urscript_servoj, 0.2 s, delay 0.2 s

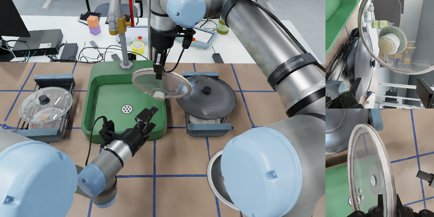R joints 109 -68 59 -75 -86 121, 542 -21 355, -13 5 -99, -97 19 14, 17. L joints -112 -111 -143 63 78 -88, 431 -3 256, 82 -55 -18, 15 -10 98, 75. Camera -11 -5 869, 62 -4 -79, -2 -100 3
servoj([1.9073, -1.1813, 1.0237, -1.3164, -1.4936, 2.1081]) # right
rq_move(207) # right
servoj([-1.9468, -1.9287, -2.4891, 1.1011, 1.3625, -1.5409]) # left
rq_move(37) # left

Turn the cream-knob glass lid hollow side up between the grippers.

servoj([1.7248, -1.0930, 0.8240, -0.8670, -1.2034, 2.2341]) # right
rq_move(255) # right
servoj([-1.9428, -1.7406, -2.4882, 0.9122, 1.3582, -1.5395]) # left
rq_move(36) # left
